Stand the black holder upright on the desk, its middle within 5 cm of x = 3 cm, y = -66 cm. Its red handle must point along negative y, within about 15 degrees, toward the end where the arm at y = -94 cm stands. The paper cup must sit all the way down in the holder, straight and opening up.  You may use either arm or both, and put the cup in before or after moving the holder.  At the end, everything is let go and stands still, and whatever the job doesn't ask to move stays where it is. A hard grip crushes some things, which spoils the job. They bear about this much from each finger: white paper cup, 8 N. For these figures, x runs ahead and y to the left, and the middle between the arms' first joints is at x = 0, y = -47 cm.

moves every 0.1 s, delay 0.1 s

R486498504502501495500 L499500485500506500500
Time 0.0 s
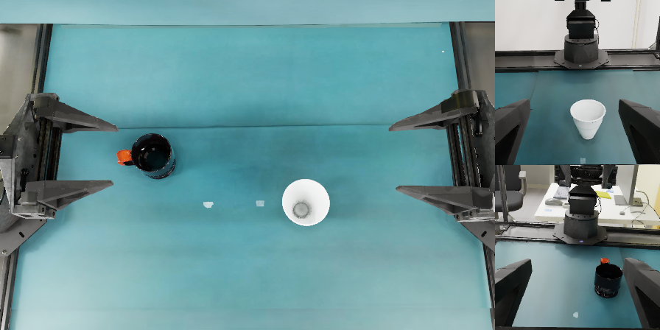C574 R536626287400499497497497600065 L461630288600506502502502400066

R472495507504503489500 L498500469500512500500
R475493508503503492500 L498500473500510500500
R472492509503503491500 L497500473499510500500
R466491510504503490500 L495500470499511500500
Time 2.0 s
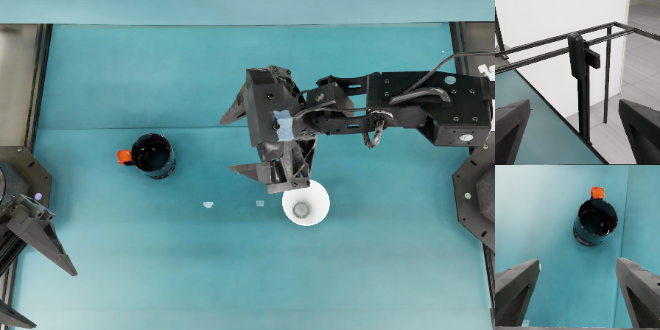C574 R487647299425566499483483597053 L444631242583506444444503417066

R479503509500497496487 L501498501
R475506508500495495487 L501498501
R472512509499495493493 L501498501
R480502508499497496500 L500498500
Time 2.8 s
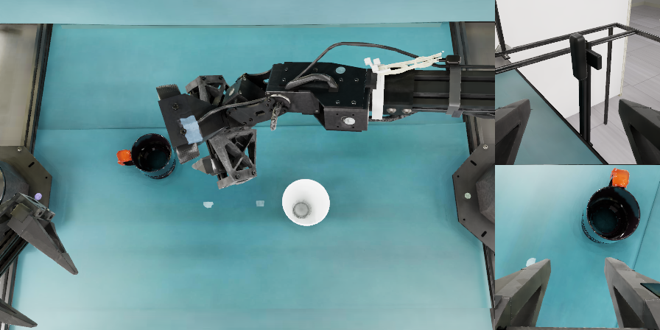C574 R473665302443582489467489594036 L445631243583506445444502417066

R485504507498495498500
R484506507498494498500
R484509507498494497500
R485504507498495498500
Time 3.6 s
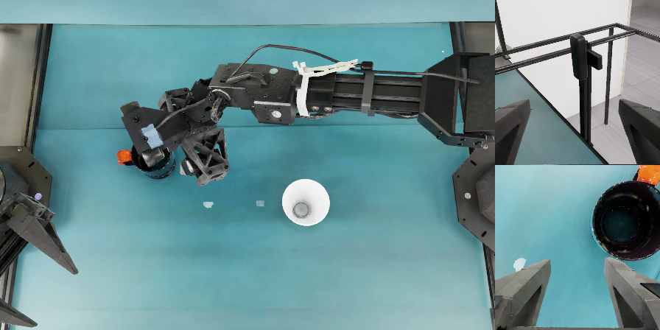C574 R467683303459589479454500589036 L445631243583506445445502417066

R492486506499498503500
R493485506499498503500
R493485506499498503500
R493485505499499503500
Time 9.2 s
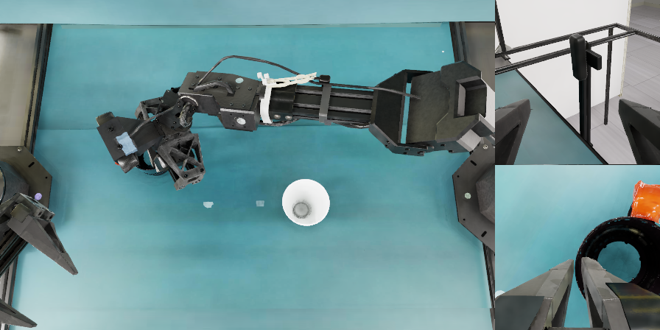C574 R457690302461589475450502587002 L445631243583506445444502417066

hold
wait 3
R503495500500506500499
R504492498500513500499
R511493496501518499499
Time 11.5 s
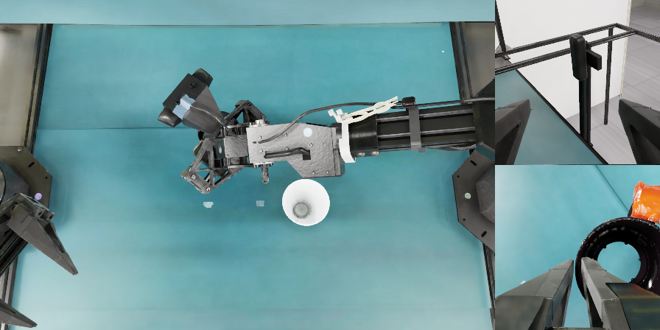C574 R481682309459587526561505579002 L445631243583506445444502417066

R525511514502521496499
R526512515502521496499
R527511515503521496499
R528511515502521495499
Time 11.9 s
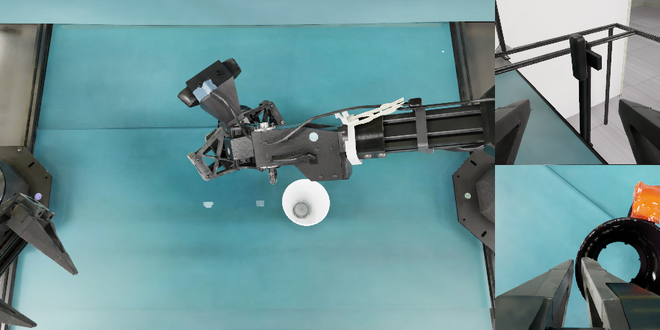C574 R488682314469587537583505556002 L445631243583506445444502417066

R528511515502521495499
R528511516502521495499
R529511516502521496499
R531511517502521496499
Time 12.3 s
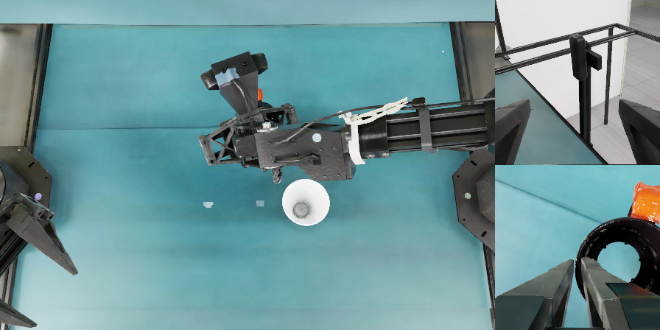C574 R496682317481588543595505531002 L445631243583506445444502417066

R532510518502522495499
R533510517502522495499
R534510515502523495499
R535510512502522495499
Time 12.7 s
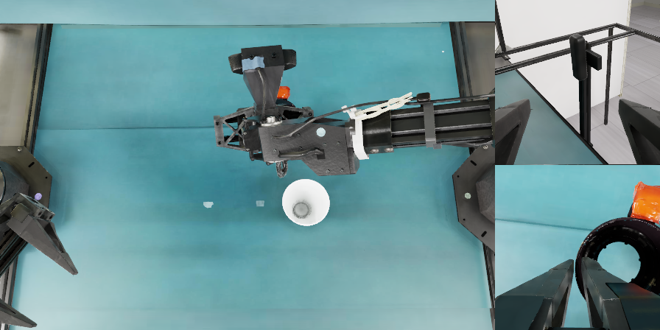C574 R503682321491588546600506507002 L445631243583506445444502417066

R535510510502522495499
R535511507501522495499
R535510505501523494499
R535510502501523494499
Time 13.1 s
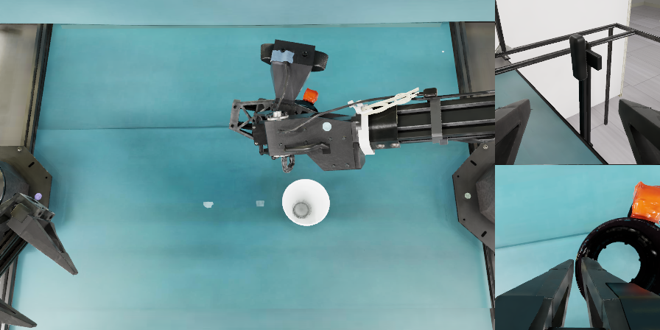C574 R513682322506589546597506476002 L445631243583506445444502417066

R535510499501523494499
R534510496501522495499
R534510495501522494499
R533511493501522494499
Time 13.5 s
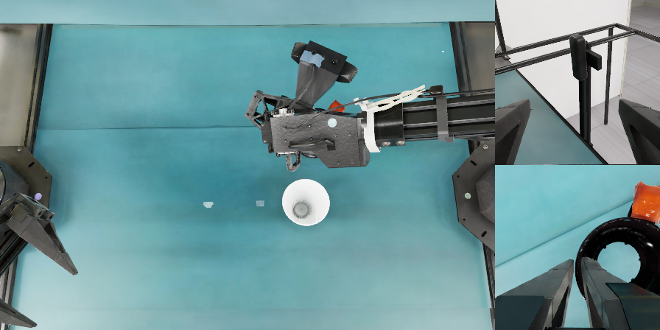C574 R521682320517589542588506453002 L445631243583506445444502417066

R533511492501523494499
R532512489501523494499
R531512489500522494499
R530514488500522494499
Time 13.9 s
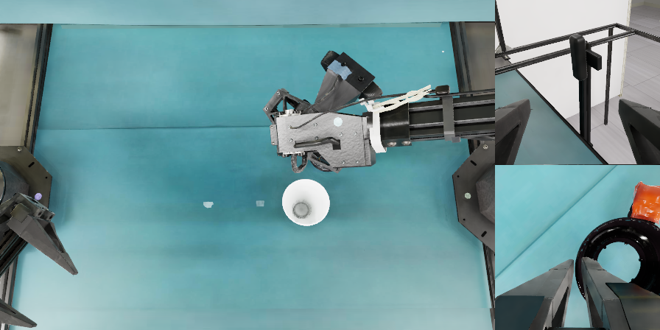C574 R530683314529589534568505427002 L445631243583506445444502417066

R530514487500522494499
R531517487500523493499
R529518488500521493499
R523515493501514493499
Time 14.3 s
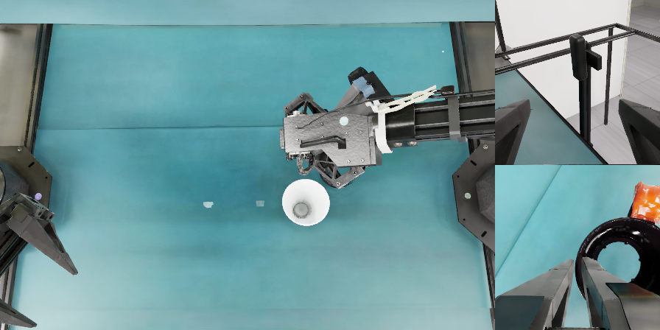C574 R535685309536590525549504413002 L445631243583506445444502417066

R521516495501511493499
R520517496500510493499
R519517496500510494499
R518517498500508494499
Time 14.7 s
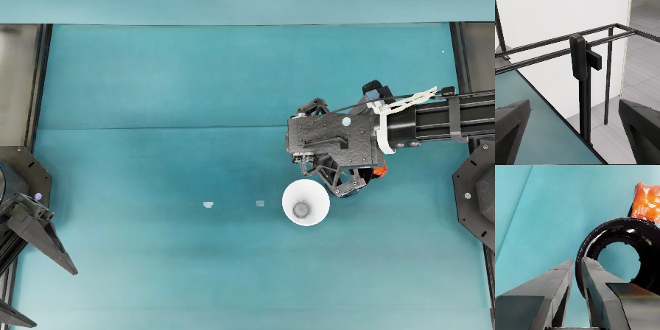C574 R539687306540590519536503407002 L445631243583506445444502417066

R517516499501506494499
R514516501501504494499
R514517501501503494499
R513518501501502493499
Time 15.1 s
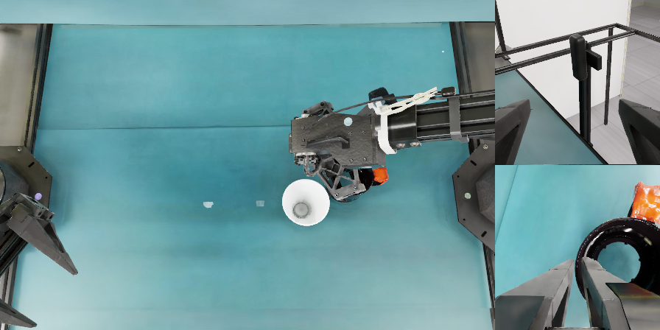C574 R540689305540590515529503404002 L445631243583506445444502417066

R514517502501502493499
R514515503501501493499
R513514502500501492499
R513513503500500492499
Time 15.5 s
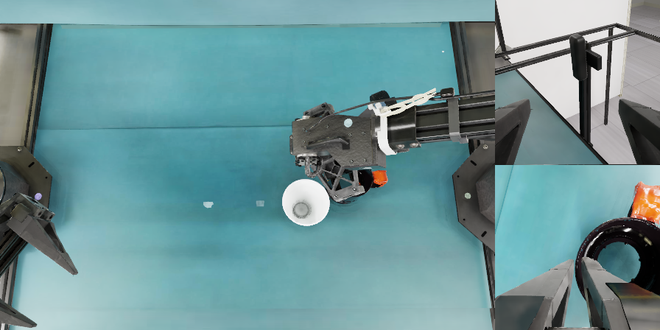C574 R540690304540590515528504404002 L445631243583506445444502417066

R513512503501500492499
R513512503501500493499
R510509502501500494499
R506505502500501497499
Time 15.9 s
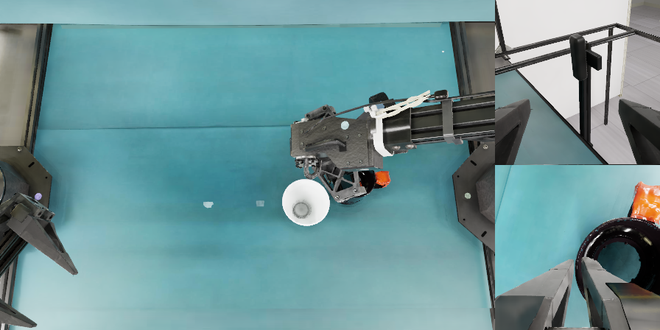C574 R543693305544588515528502404002 L445631243583506445444502417066

R504503501
R502501501
hold
hold
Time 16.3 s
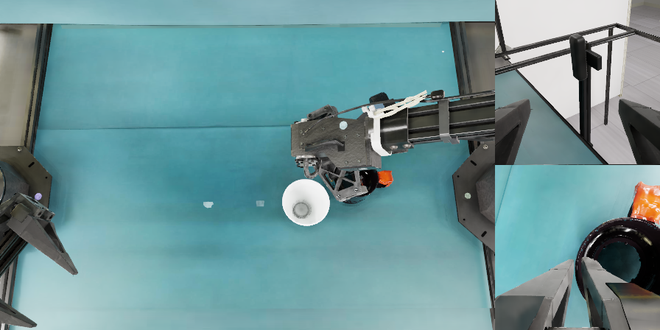C574 R544694305546588515527502404002 L445631243583506445444502417066

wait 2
R500501500500500500535
R500500500500500500535
R500500500500500500525
R500500500500500500506
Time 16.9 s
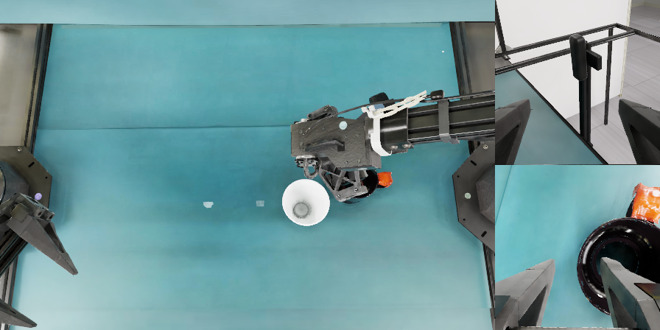C574 R544694305546588515527502404032 L445631243583506445444502417066

hold
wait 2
R500493500
R500486500
R498476499497499503500
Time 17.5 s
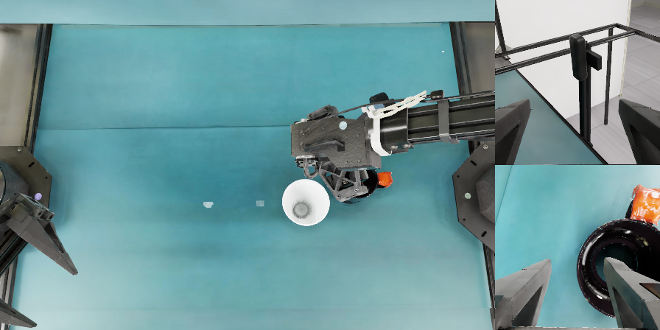C574 R544693305547587515527502404035 L445631243583506445444502417066

R493467499493499509500
R480466496489499514500
R471470493485499516500
R462479490484500518500
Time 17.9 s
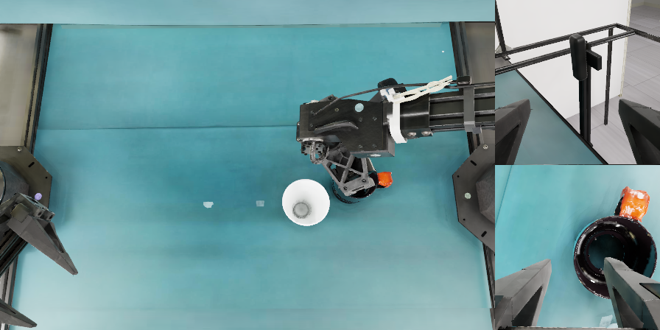C574 R541685303539592507528495404035 L445631243583506445444502417066

R459485489484501518500
R469490492489501513500
R472494493490501511500
R472497493490500510500
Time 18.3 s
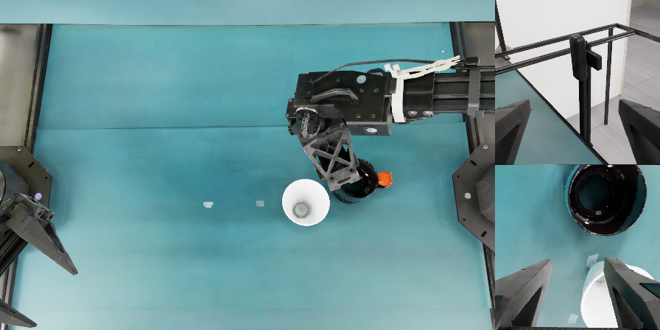C574 R529680299523597489530483406035 L445631243583506445444502417066

R472497493490501510500
R478496495493501509500
R481497496495501507500
R483497496496500506500
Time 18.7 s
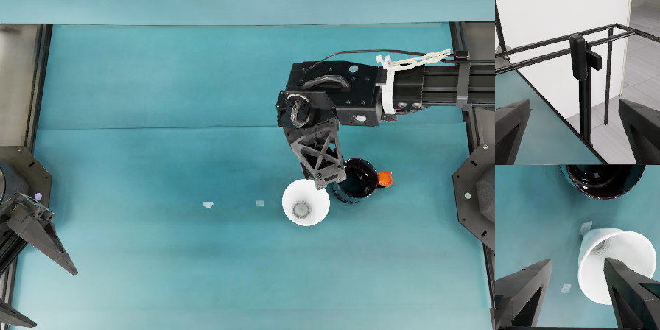C574 R523680297516597481530477408035 L445631243583506445444502417066

R484498497496500505500
R485498497497501505500
R485497498497501505500
R486497498497500505500
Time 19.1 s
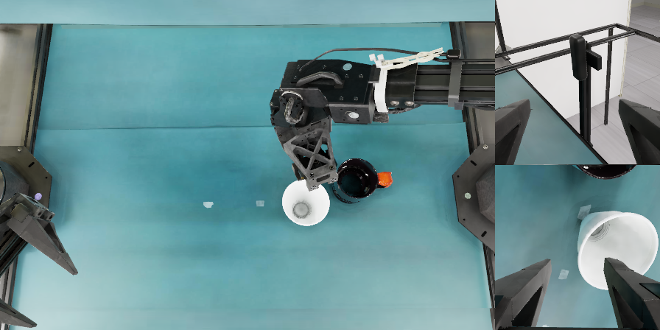C574 R519681295512596476530474408035 L445631243583506445444502417066

R486496498497500505500
R488496498498500504500
R491495499499500503500
R493495500
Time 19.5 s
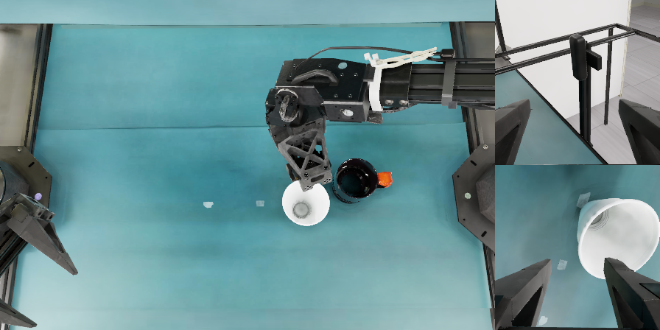C574 R516681294510596474531472409035 L445631243583506445444502417066

R494495500
R495495500
R495495500
R496496500
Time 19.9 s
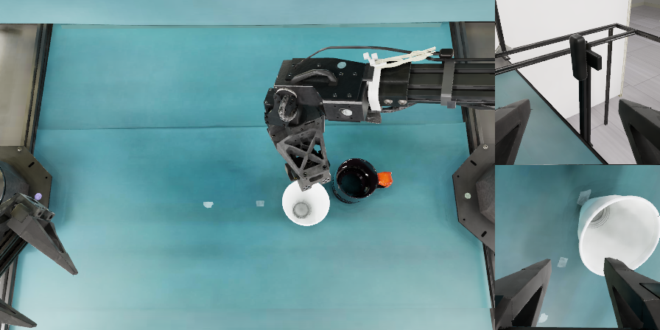C574 R516681294509596474531472409035 L445631243583506445444502417066

R497497500
R498498500
hold
hold
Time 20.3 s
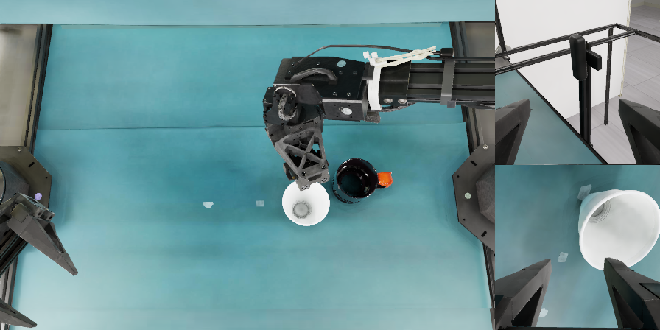C574 R515680294508596474532473409035 L445631243583506445444502417066

hold
R502506497
R505513493
R507520491
R508522490
R506520490
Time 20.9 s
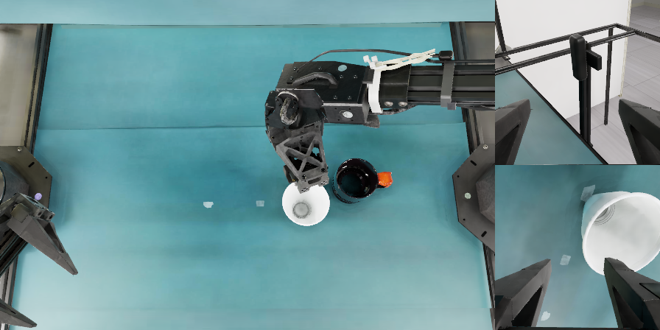C574 R515684294506596474531474409035 L445631243583506445444502417066

R506519490
R506515492
R506511493
R506508494
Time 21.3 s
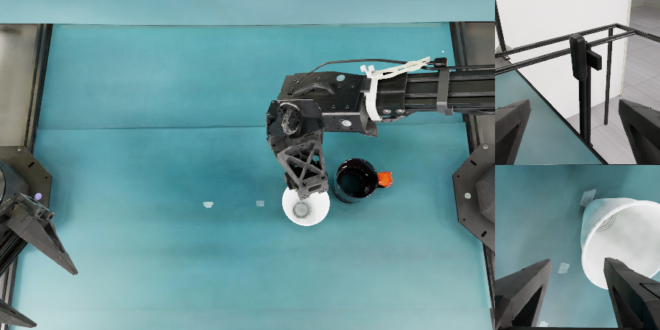C574 R515688293505596474531474409035 L445631243583506445444502417066

R505507495
R505506495
R505506494
R504504495499500498470
